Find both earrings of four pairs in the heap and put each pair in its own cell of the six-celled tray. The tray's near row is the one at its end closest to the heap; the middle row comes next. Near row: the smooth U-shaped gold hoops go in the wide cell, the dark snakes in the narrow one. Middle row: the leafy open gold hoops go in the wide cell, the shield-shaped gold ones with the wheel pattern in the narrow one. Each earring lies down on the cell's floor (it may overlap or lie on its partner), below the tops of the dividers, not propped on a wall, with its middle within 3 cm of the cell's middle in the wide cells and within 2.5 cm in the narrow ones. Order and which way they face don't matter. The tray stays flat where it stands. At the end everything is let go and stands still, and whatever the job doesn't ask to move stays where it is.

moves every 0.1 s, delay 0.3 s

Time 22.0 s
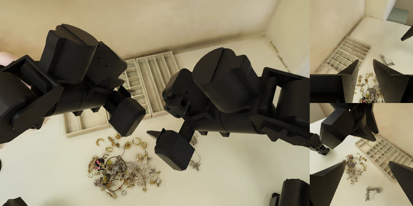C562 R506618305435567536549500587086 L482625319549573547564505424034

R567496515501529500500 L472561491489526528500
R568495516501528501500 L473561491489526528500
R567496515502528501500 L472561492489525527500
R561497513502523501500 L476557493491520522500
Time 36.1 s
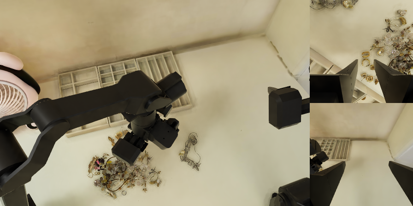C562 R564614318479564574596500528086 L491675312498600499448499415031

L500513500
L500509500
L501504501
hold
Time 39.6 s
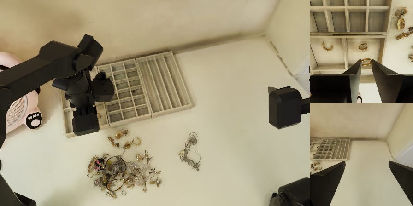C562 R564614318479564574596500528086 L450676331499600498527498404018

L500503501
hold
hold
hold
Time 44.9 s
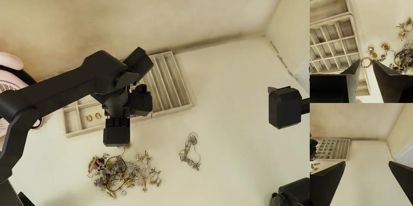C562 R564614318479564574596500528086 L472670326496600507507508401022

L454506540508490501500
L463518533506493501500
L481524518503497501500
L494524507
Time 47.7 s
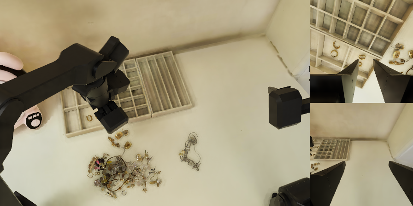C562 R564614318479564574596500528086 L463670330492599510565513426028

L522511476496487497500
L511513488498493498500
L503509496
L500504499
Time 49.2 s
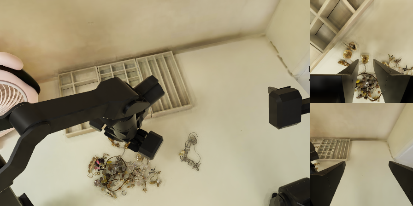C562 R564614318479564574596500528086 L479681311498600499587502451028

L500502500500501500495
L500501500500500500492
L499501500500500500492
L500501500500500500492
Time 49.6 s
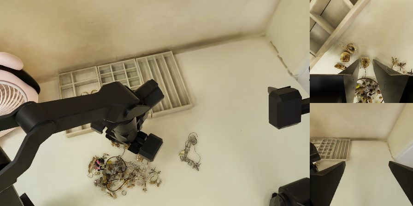C562 R564614318479564574596500528086 L479683311498600499587501451023

L500501500500500500494
L500500500500500500495
L499500500500500500495
L500500500500500500506
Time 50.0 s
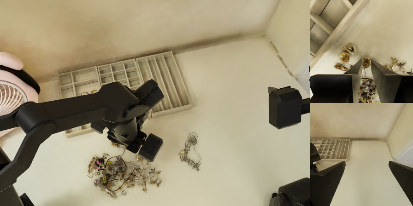C562 R564614318479564574596500528086 L479683311498600499587501451015

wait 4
L500494501500500500509
L500488500
L497473502501502501500
L493462505502505502500
L475470520505512504500
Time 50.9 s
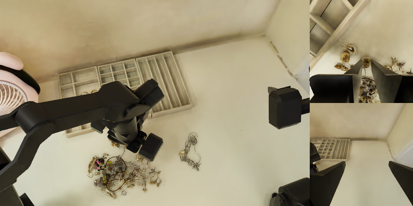C562 R564614318479564574596500528086 L480681311498600499587501451015

L459484534507517505500
L451493541508521506500
L451495541509523507500
L451496540509524508500
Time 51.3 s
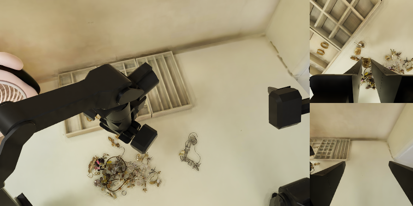C562 R564614318479564574596500528086 L471670318494600504579507439015

L451496541509524508500
L451496541509523508500
L451496541509522508500
L457501537507518506500
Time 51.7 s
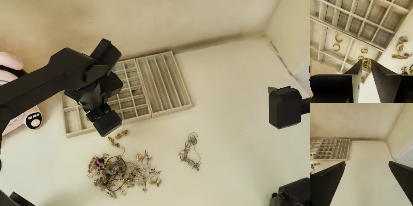C562 R564614318479564574596500528086 L454669333490598516558519421015

L463507531505514505500
L479511518503508502500
L492514508501504501500
L499509502
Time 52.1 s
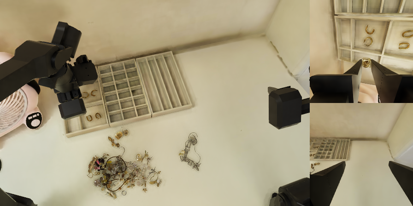C562 R564614318479564574596500528086 L434670350488595530530532410015

L500503500
hold
hold
hold
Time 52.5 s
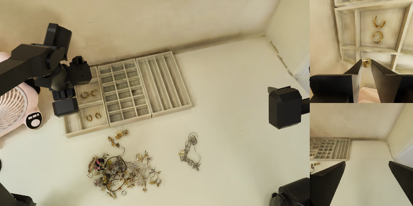C562 R564614318479564574596500528086 L432673352489595531527533409015

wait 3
L499504501500502500500
L499510503
L499514502
L500515501500501500500
L500512500
L500508501
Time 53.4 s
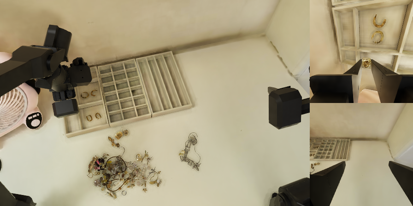C562 R564614318479564574596500528086 L432676352489594531525533409015

L500503501
L500501500
hold
hold
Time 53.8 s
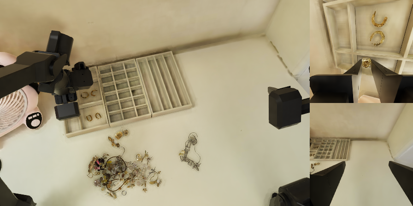C562 R564614318479564574596500528086 L432680352490594531524533409015

L500500500500500500514
L500500500500500500506
L500494500
L500487500500500500495
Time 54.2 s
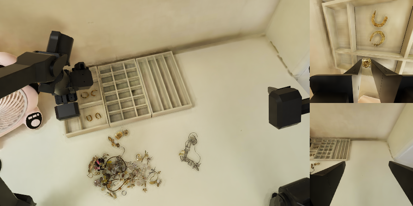C562 R564614318479564574596500528086 L432680352490594531524533409018

L505479496499499500506
L510474492499498499500
L527482478496492497500
L541491467492487495500
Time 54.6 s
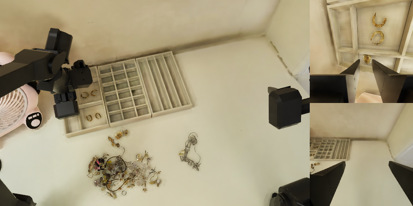C562 R564614318479564574596500528086 L432677352490595531524532409022

L549498460489482493507
L551499459489480492507
L551500459488480492500
L551501458488480493500
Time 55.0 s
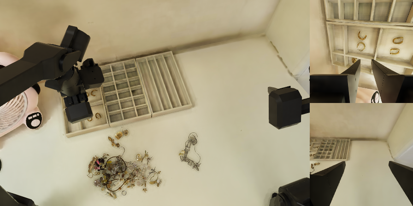C562 R564614318479564574596500528086 L444670342490597522537525410022

L546504463490483494500
L541507467492486495500
L525511480495492496500
L512513491497496498500
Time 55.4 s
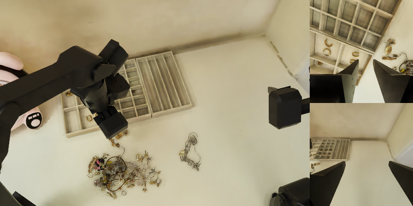C562 R564614318479564574596500528086 L466670324495600504565506424028

L503509498
L501503499
hold
hold
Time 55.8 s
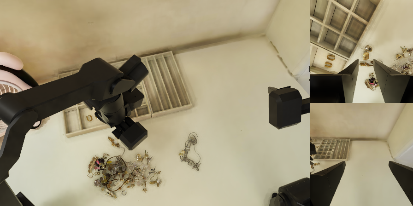C562 R564614318479564574596500528086 L472674319498600499570501429028

L500503500500512500500
L500507498500524500500
L500510498501534501500
L500512498501537501500
L500512499500522501500
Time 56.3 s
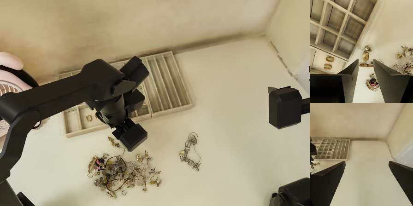C562 R564614318479564574596500528086 L473676319498600499558500419028

L500512500500507500500
L500509501
L500507500
L499503500502511501500
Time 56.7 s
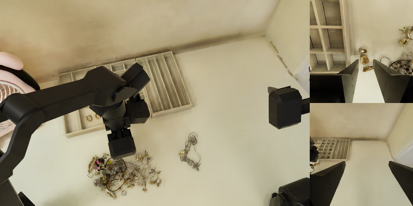C562 R564614318479564574596500528086 L473680318498600499529499404028

L499501500504522501500
L500500501506528501500
L500501501506528501500
L500502500503517501500
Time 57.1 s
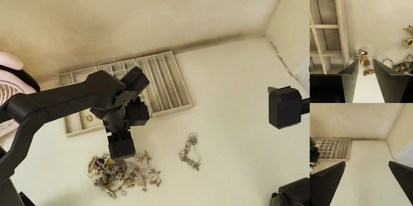C562 R564614318479564574596500528086 L473682318498600500521501402028

L500502500501505501500
hold
hold
hold
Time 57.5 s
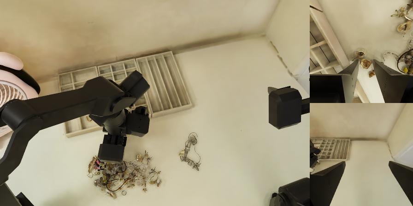C562 R564614318479564574596500528086 L473682318499600506491506401028

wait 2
L500500500500500500495
L500500500500500500495
L500500500500500500492
L500500500500500500492
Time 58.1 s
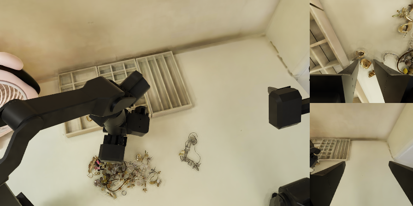C562 R564614318479564574596500528086 L473682318499600506492506400026

L500500500500500500492
L500500500500500500492
L501500500500500500495
L500500500500500500495
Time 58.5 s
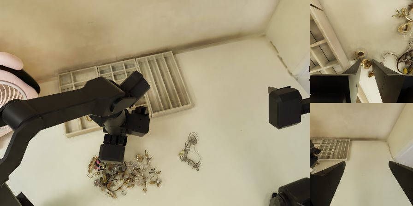C562 R564614318479564574596500528086 L473682318499600506492506401018

L500500500500500500506
hold
hold
hold
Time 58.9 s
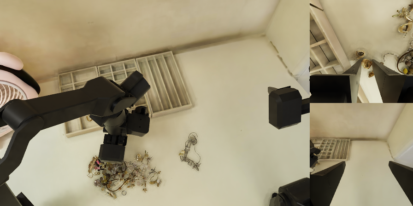C562 R564614318479564574596500528086 L473682318499600506492506401018

L500493500500500500508
L500487499
L494473503500499500500
L489462507501497500500
L470471522502492500500
L454486534503489500500
L445495540504486500500
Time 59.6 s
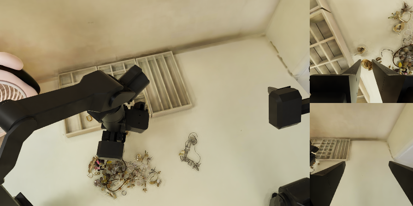C562 R564614318479564574596500528086 L471673319499600506494506400019

L446495540504486500500
L446497539504487501500
L446497540504487501500
L459509531503491500500
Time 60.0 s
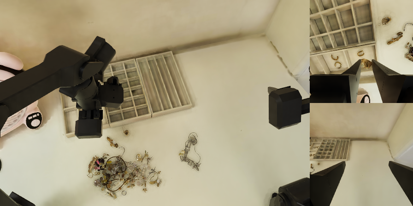C562 R564614318479564574596500528086 L455669332498600510509510401019

L471521523502494500500
L486526511
L496523504
L501516500
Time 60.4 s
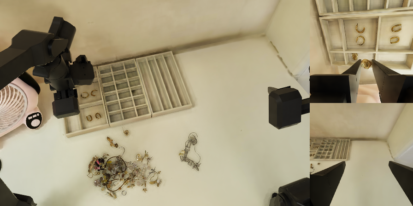C562 R564614318479564574596500528086 L435673346495599513525514404019

L500510500
L500504500
hold
hold
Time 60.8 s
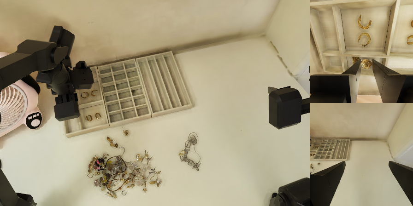C562 R564614318479564574596500528086 L434680347495599514525514404019

hold
hold
L499499501500500500514
L500499500500500500506
L500493500
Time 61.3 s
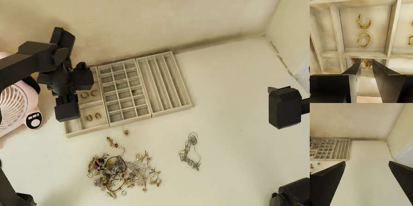C562 R564614318479564574596500528086 L434681347495599514525514404019

L500487499500500500495
L504478498500501500500
L508473495500503500500
L528479485499509500500
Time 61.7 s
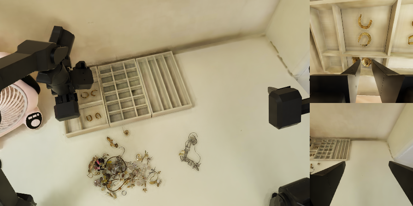C562 R564614318479564574596500528086 L434678347495599513526514404026

L546489476498514501500
L557497470497519501517
L557500469497521501517
L557500469497523501507
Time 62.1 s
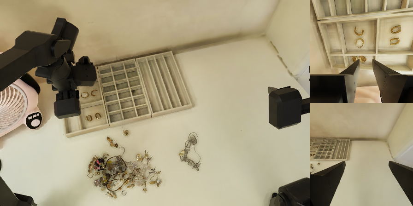C562 R564614318479564574596500528086 L444671342496599513514513402024

L558500468497525501500
L558499468497526502500
L558500469497527501500
L558499470497527501500
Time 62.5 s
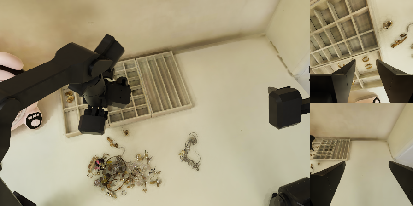C562 R564614318479564574596500528086 L467670330498600510483509402040

L559499469497527501500
L558499469497526501500
L558499469497525501500
L558499469497523501500
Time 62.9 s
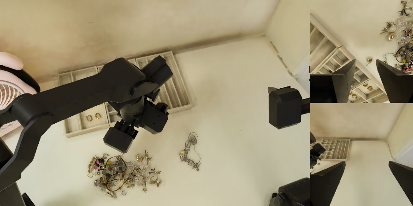C562 R564614318479564574596500528086 L490670317499600506448504415040

L558498469497522501500
L553502471498518501500
L546505475498515501500
L528510485499509501500
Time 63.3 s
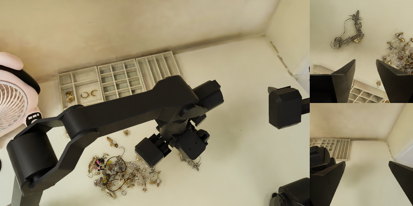C562 R564614318479564574596500528086 L511670306499600502425501434040

L513513493499505501500
L504509499
L502502500
hold
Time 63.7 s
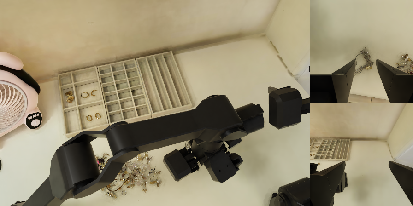C562 R564614318479564574596500528086 L527674297498600499414498448040

hold
hold
hold
L501507498
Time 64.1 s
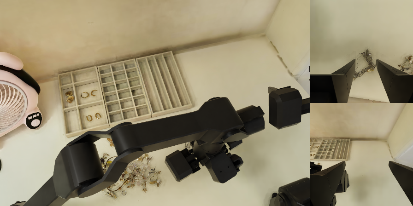C562 R564614318479564574596500528086 L527675298498600499414498449040

L501514495
L501518496
L501518497
L500514499
L500509500
L500504500
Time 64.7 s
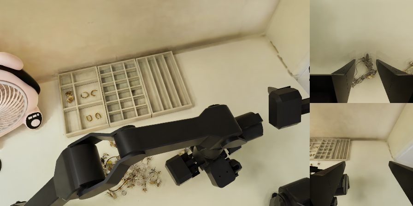C562 R564614318479564574596500528086 L527681296498600499414498449040

L500502500
L499502500
L499502500
hold
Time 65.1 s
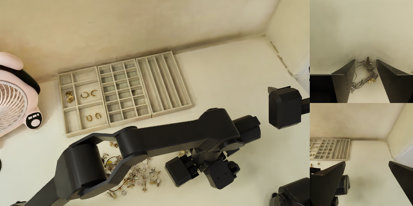C562 R564614318479564574596500528086 L527682296498600500414498449040

L499502500
L500502500
L500502500
L500502501500500500495
L499502500500500500495
L500502500500500500492
L499501499500500501492
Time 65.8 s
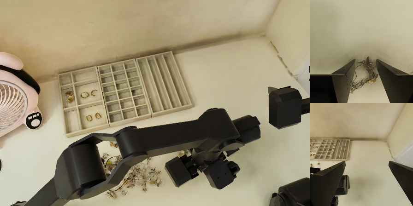C562 R564614318479564574596500528086 L527682296498600500414498449038

L499501500500500501492
L498501500500500501492
L499502499500500501495
L499501499500500500495
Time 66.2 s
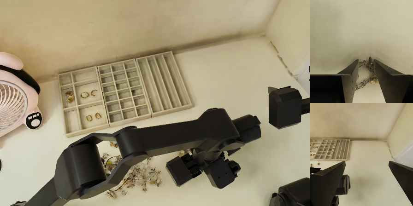C562 R564614318479564574596500528086 L528683297499600500414500449028

L499501500500500500506
hold
hold
hold
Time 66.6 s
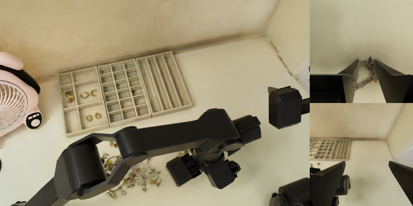C562 R564614318479564574596500528086 L528683297500600501414500449027

L501500497499500501508
L502498494
L504499492
L507499489
L508497489
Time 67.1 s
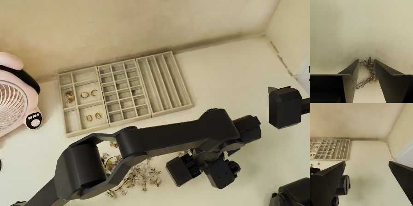C562 R564614318479564574596500528086 L528682296498600500414499449027

L508496488
L506490492
L503484497
L502481500
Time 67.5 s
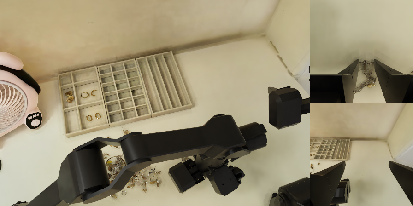C562 R564614318479564574596500528086 L529682292497600500414497449027

L501483501
L501489501
L501495501
L502498500
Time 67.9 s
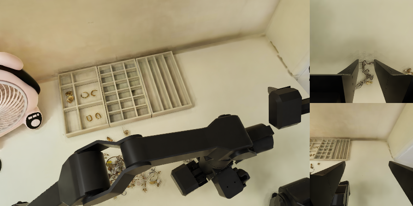C562 R564614318479564574596500528086 L530677290497600499414497449027

L502498500
L502497501
hold
hold
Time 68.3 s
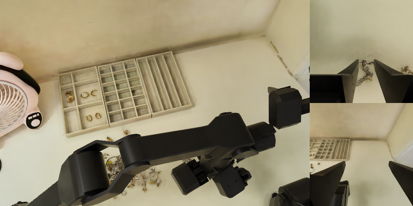C562 R564614318479564574596500528086 L530676291497600500414497449027

hold
hold
L497494501500498500500
L495487502501497499500
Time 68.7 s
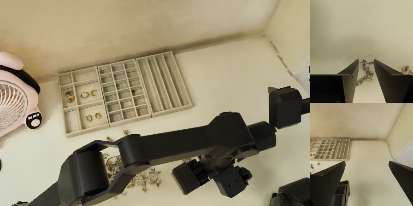C562 R564614318479564574596500528086 L531676291497600500414497449027

L478487509500492499500
L461489517500488500500
L446495523500481500500
L439499524500478500500
L436502526500475500500
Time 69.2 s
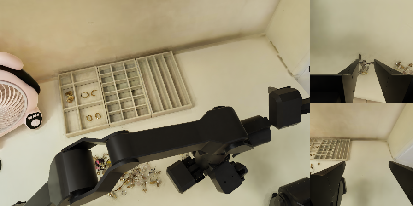C562 R564614318479564574596500528086 L525671293498600500418498443027

L437501527500474500500
L437501526500473500500
L436501526500471500500
L436501526500471500500
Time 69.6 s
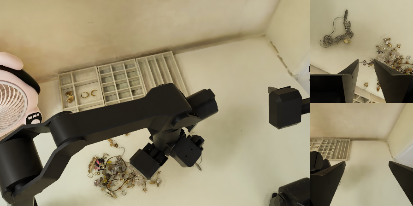C562 R564614318479564574596500528086 L501670303498600500440499420027

L436500527500472500500
L437500526500473500500
L437500526500474500500
L437500526500476500500
